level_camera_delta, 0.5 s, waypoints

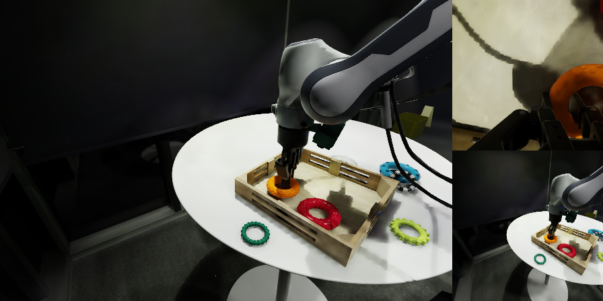R 157 369 500, 0 100 -1, -59 -1 -81, 26. Camera 396, -2 48 88, 100 4 0

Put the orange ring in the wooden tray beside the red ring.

R491506498501499500474
